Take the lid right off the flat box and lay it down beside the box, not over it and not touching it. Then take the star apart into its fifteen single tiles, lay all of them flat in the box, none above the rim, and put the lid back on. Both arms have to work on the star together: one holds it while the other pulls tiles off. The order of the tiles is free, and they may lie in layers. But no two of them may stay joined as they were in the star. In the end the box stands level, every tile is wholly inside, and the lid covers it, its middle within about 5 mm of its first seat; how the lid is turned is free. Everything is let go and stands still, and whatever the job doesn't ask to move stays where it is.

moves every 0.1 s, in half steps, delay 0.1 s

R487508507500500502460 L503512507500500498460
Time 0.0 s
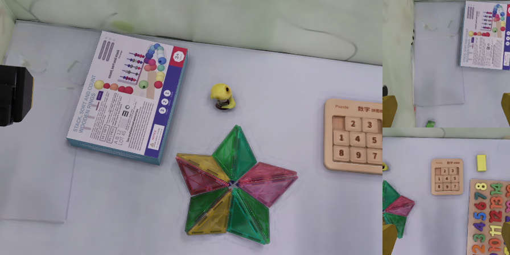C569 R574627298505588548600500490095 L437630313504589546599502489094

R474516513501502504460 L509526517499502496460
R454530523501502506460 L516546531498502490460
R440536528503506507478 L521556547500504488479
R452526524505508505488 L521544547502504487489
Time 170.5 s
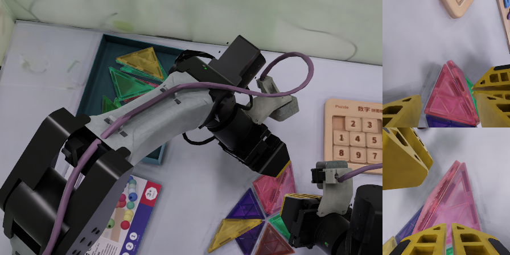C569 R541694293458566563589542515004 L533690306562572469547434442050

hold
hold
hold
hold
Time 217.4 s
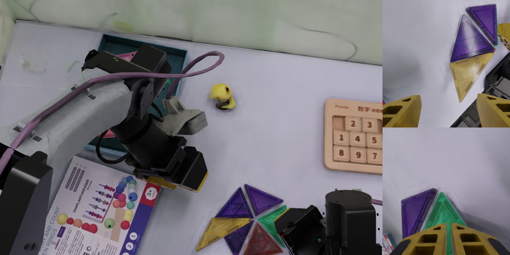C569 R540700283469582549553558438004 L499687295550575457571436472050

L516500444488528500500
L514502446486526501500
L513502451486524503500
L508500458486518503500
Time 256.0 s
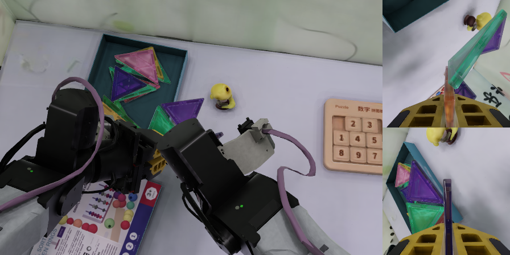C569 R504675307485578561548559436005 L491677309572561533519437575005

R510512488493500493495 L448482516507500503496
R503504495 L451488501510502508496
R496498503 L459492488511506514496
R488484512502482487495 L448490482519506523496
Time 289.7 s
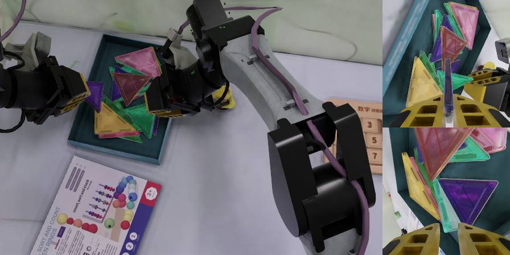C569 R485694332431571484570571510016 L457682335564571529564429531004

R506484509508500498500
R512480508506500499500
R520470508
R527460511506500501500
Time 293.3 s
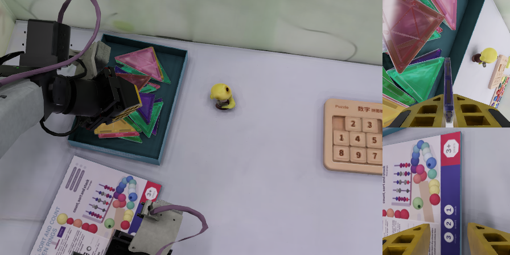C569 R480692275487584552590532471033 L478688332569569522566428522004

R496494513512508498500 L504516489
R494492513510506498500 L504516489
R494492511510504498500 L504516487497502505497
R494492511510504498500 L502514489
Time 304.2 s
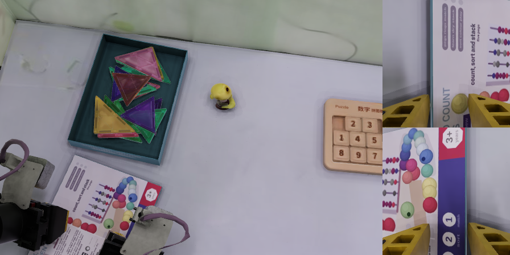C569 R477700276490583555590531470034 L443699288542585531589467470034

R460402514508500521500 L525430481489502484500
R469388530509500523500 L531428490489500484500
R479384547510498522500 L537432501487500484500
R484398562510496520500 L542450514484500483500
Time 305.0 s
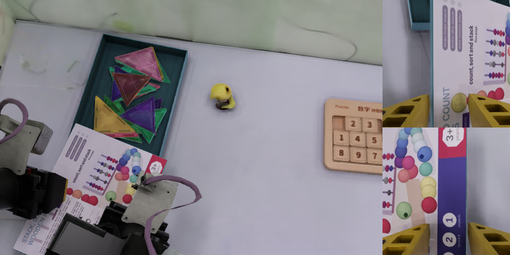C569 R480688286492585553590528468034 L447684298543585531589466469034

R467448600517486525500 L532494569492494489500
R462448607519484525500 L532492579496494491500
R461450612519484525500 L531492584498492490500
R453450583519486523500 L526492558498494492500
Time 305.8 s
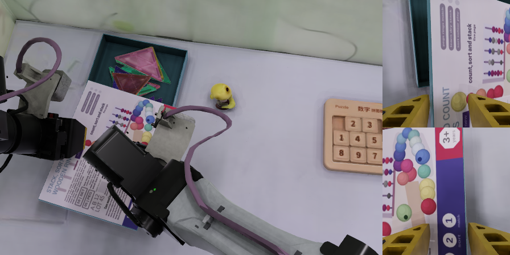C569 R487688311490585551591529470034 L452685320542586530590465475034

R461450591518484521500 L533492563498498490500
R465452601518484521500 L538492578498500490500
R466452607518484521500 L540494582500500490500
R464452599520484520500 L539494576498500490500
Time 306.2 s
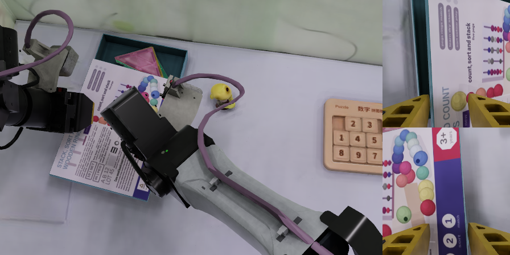C569 R489688321489585551591529472034 L454685329542586531590464477034

R463452593520482520500 L538496570498500492500
R461454583518482519500 L537498564498500492500
R462454579518482519500 L538500558498500492500
R458456565518484519500 L535500544498502490500
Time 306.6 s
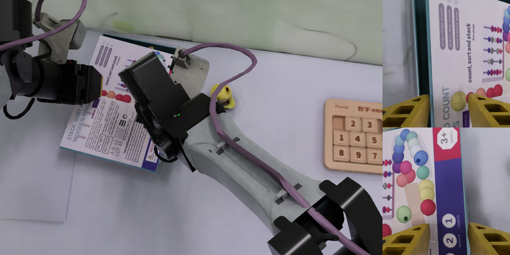C569 R491688333487585552592530474034 L457685340541586532591465478034

R457458551518484517500 L534502530498502490500
R459462530516486517500 L533508510498504490500
R463466517516486517500 L534512497498504490500
R462472514516488519500 L533518493498506490500
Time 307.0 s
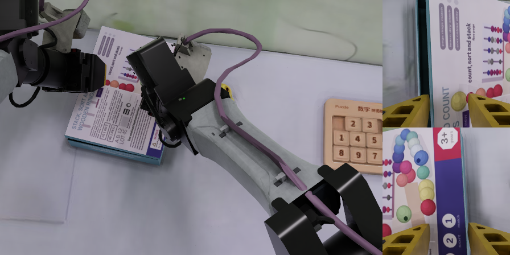C569 R492689337486585551592530476034 L458685344540586533591465480034

R462480514516490519500 L531526492498506490500
R458482516518490519500 L529528494498506490500
R457482519518490519500 L528528499498506492500
R459484520518490519500 L527526501498506492500
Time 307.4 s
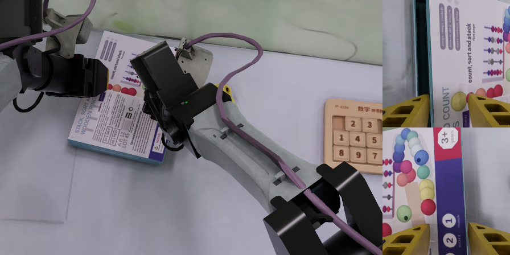C569 R493692336486585551592530476034 L458688344540585533591465480034

R461488520516492517500 L523530502498506492500
R467490519515492513500 L518528500499504494500
R471490518512494512500 L513526502497504494500
R474492515512496510500 L509522502497502496500
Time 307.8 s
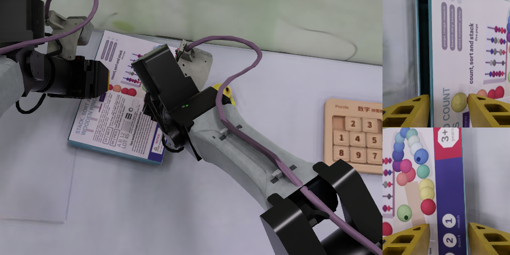C569 R493693337485584552592531477034 L458690345540585535592466480034

R480496512509496506500 L504522501
R482496512509498504500 L501520504495502497500
R484498511507498505500 L497520507496500499500
R483498509507498503500 L496518509
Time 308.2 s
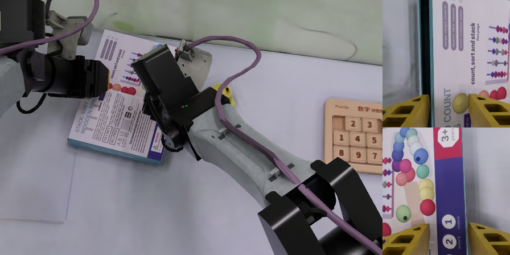C569 R492694338485584552592531477034 L458691345539585535592466480034

R485492509507498503500 L496512509
R487488509507500503500 L496506511
R488486511509500502500 L498506511
R490484510509500502500 L498504511
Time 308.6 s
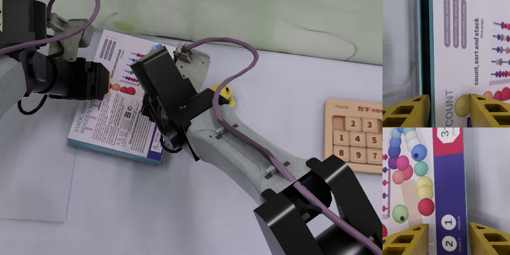C569 R492695338484584552592531477034 L458692345539586533592466480034

R490484510509500502500 L498504511
R492486510507500503500 L498506511
R492486510507500503500 L500504510
R493488507505500503500 L500500508
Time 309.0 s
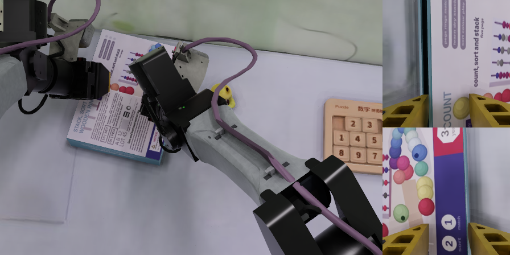C569 R491695338484583553592532478034 L458693345539586533592466481034

R495490507 L501496506
R495490507 L499496504
R495490507 L498496502
R495490507 L498496502
R495490507 L500498502
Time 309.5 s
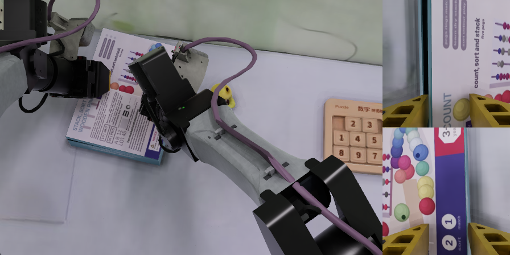C569 R491695338484583553592532478034 L458693346540586533592465480034

R495490507
R495490505
R495490505
R495492505
R494492503
R494492503
R496494503
R496494503
R496494503
R496494503
R496494503
R496494503
R506498501502502500500 L492500502500498502500
R516502499499502496500 L485500505503496504500
R526506495499504494500 L477500507503496506500
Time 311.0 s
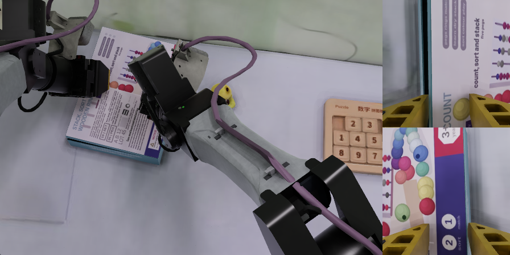C569 R491694339484583554592532478034 L457693346540585534592465480034

R535510491497504493500 L471500510503496507500
R540512486494504491500 L467500510503496507500
R546518477492504489500 L469500510501496506500
R545516471490502490500 L477496507501498504500
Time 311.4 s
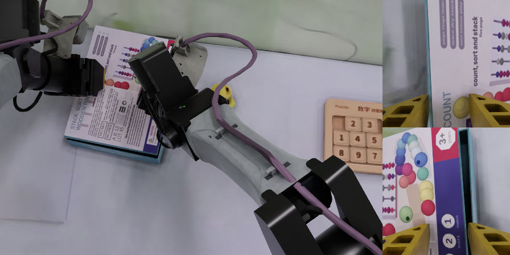C569 R490692341482580558591536479034 L455693347539585535592466481034

R543516467488500488500 L484496501498500502500
R534510467486498489500 L495488493496502499500
R528502466486496489500 L504478487493504497500
R530510466486498489500 L502482489493502497500
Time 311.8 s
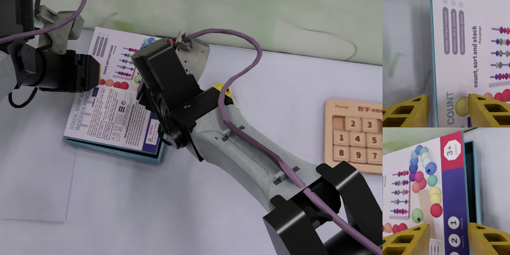C569 R489688342479577560590540481034 L454691348539585536592466480034

R534516467485500487500 L500488490
R537526468483500485500 L498494488
R537532468482500483500 L496496491
R537532468482502483500 L497496493
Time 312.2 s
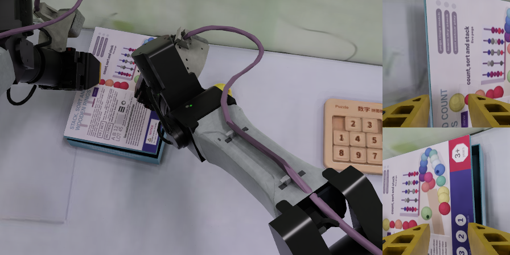C569 R489686341476576560589542482034 L454689348540585534591465480034

R539532468482502483500 L497496494
R537530470484502483500 L495496497
R532526473487502486500 L496494499
R526524479489502488500 L496494499
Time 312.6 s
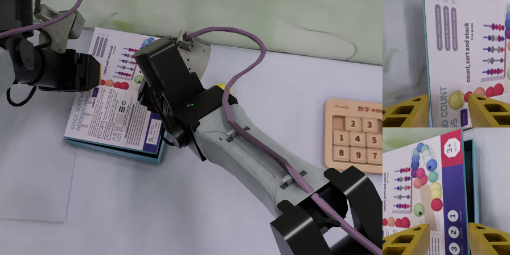C569 R491687340479579557591538481034 L454690347540586532591464480034

R519520482492502491500 L496494501
R514518487495502493500 L496494503
R507510493 L498494502
L498494502
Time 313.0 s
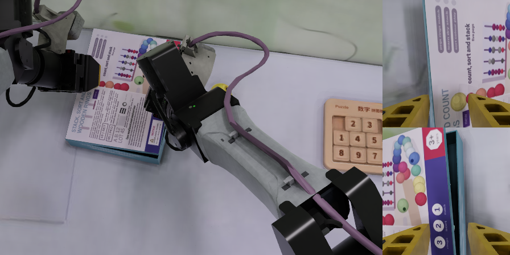C569 R493689338483582555592533479034 L454690347540586532591464480034

L498494502
L498494502
hold
hold
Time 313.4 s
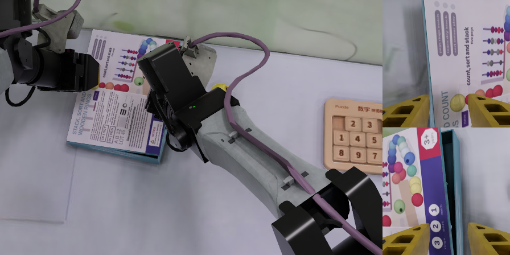C569 R494689337484582554592533479034 L454689347540585533591465480034

hold
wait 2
L496500513
L493498528
L495504540
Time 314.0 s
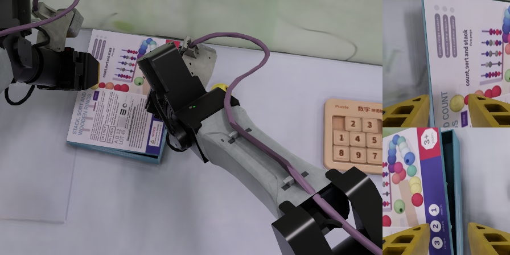C569 R494689337484582554592533479034 L454686349540585535591465479034

L497522537
L500544518490500500500
L503552507486500501500
L507548505488500500500
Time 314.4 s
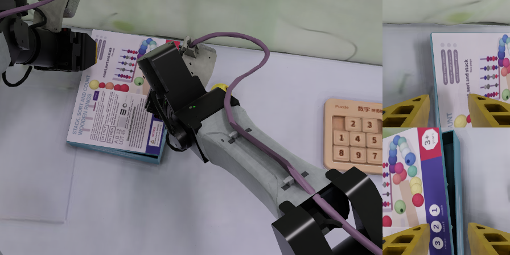C569 R494689338483582555592533479034 L453685355540584537592466478034

L507540507492500500500
L513536502492500500500
L516536497492500500500
L518534497492500500500
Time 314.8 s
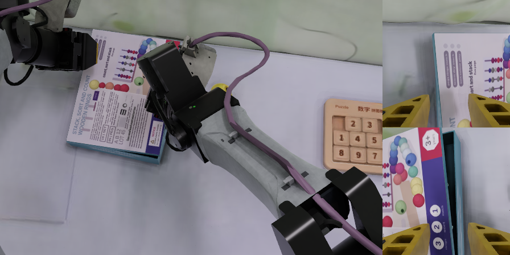C569 R494689338483582555592533479034 L453686356540584536592466479034

L522534496492500500500
L524534495492500500500
L524534495492498500500
L520534496492498500500
L513534495492498502500
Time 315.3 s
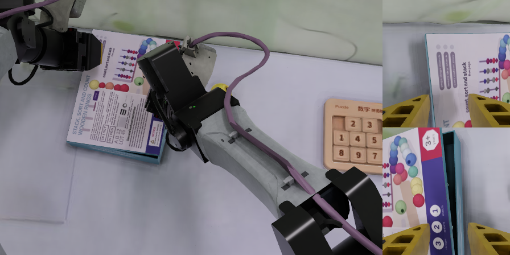C569 R494689338483582555592533479034 L455686355540584536591466478034

L511534494492498502500
L509534494492498500500
L509534494494498499500
L509534494494498499500
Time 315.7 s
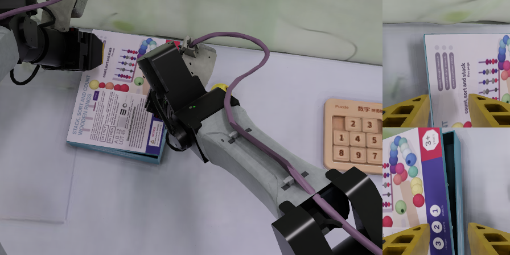C569 R494689338483582555592533479034 L455686356540584536592466478034

L509534494492498500500
L507528493492500500500
L501518496
L500506498
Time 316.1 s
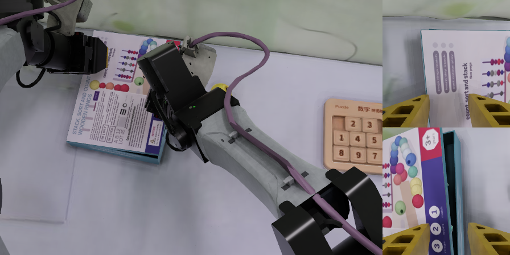C569 R494689338483582555592533479034 L457690355540585534592465480034

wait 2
L490500500
L482500501
L478502504
L478504504
L480506504
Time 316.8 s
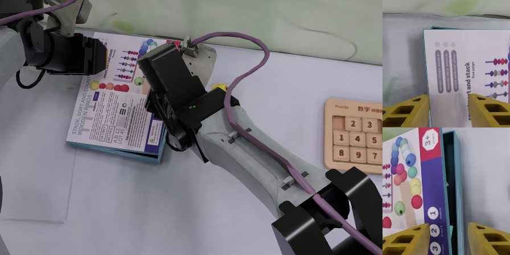C569 R494689338483582555592533479034 L455692355539586533592465481034

L487506505
L496500503
L502498502
L509496502
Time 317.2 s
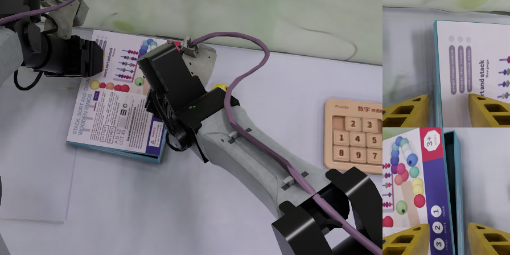C569 R494689338483582555592533479034 L454693355539586532592465482034

L512496500
L512496500
L516494499
L516492499
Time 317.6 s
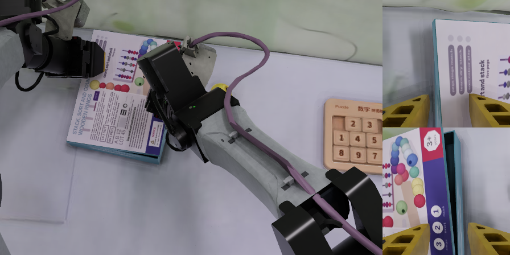C569 R494689338483582555592533479034 L455694355539586532592465481034

L516490499
L510488500
L505486503
L503486504
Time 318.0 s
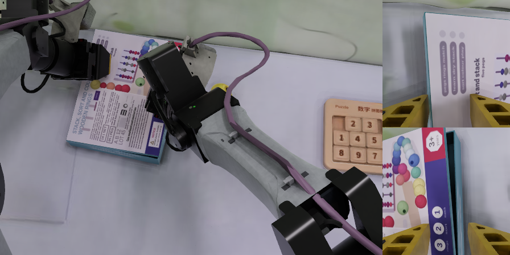C569 R494689338483582555592533479034 L457694354540586532592465481034

L501484504
L501484504
L501486504
L501486504
L501486504
L500486502
L500486502
L500488502
L500490502
L502496502
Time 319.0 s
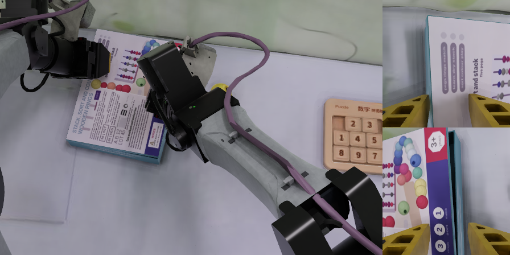C569 R494689338483582555592533479034 L457693355540586533592465480034

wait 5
L504500497
L507500497
L507502497
L506502497
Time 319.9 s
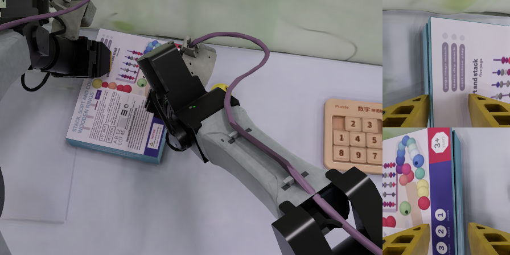C569 R494689338483582555592533479034 L458693355540585534592465480034

L502502498
hold
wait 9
R498502498504502499500 L491500498506502499500
R495504497510504498500 L483498497510504498500
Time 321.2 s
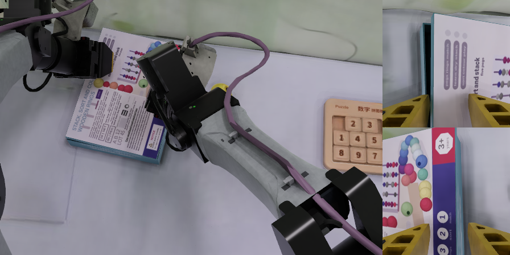C569 R494689338483582555592533479034 L459693354540585533592465480034

R498510498508504498500 L479494488510504498500
R496510501508504498500 L478488482510504498500
R497500507506502499500 L481488487507504497500
R499504506506502499500 L488488488507504497500
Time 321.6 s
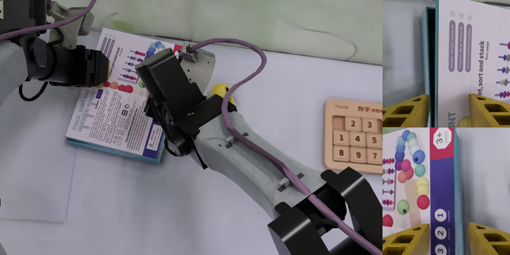C569 R493691337484581557592534479034 L456693350539585535592466479034

R500508502 L492490489506504497500
R500510502 L493494483504504497500
R500510500 L491494487504504497500
R496510501 L494494491504504497500
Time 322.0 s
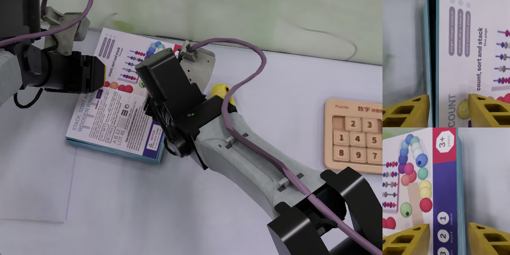C569 R493691338483580558592534479034 L456692348540585535592466479034

R494512501 L498496490504504497500
R492512502 L503498493504504497500
R493512503 L507496497504504497500
R491512504 L509496504506502497500
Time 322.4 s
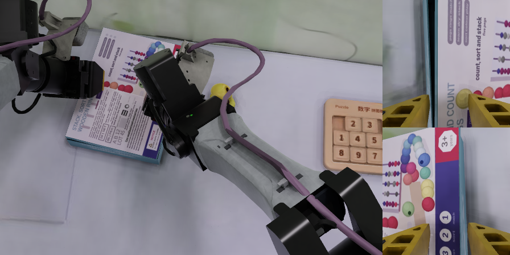C569 R492690337483580558592535479034 L455692345540585535592466479034

R491512506 L509496506506502497500
R491512506 L507496507
R493510507 L507496507
R495508507 L505496507
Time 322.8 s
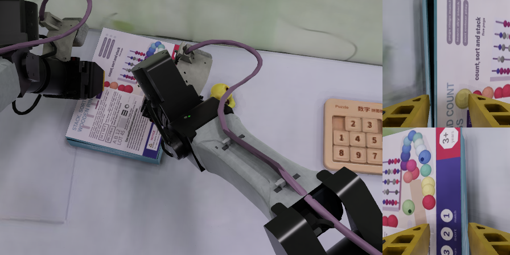C569 R492691337483580558592534479034 L455692346540585536592466478034

R495508507 L505496505
R495508505 L505496505
R496506503 L505498503
R498500502 L504498501
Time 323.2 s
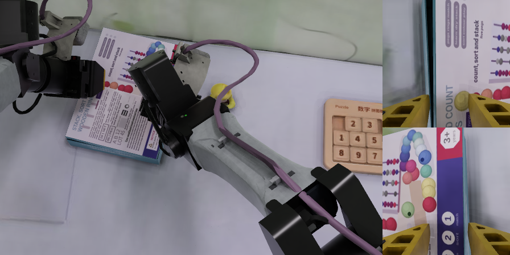C569 R491692338485580558592533479034 L456692346540584537591466477034

hold
hold
hold
hold
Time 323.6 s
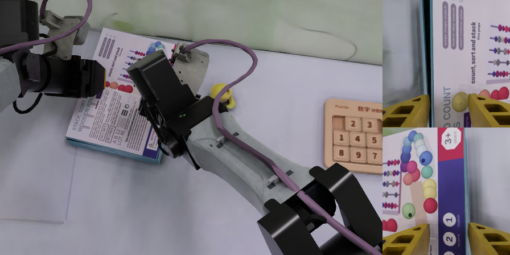C569 R491692338485580559592533479034 L456692346541583537591465477034

hold
R488498502501500504500 L509500496498502498500
R478494502503498507500 L519500492497506496500
R466488505504496509500 L526500489497508493500
R456482504507492513500 L533500483494510491500
R456476504507490513500 L534494485494510491500
R456470504505490515500 L532488486494510491500
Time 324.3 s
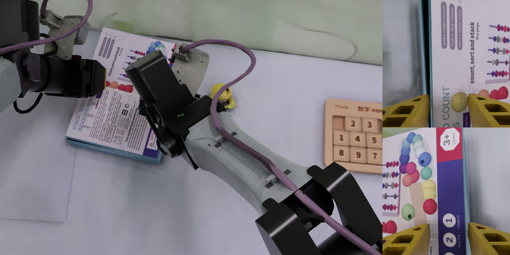C569 R491692338487579559592532477034 L456692346541583537591465477034

R456456506505490515500 L532476488494508491500
R454444507505490515500 L532464488494508491500
R456434506507490515500 L532452488494510491500
R456428504507490517500 L532448486494510491500
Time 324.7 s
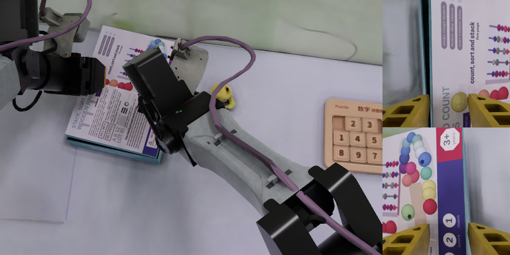C569 R491689339488580559592531477034 L456689347541583537591466477034

R455438480505490517500 L525460462494510491500
R455446458506490519500 L521476439492508491500
R452444442508490519500 L515488422490508490500
R448442433508490521500 L511496412488508490500
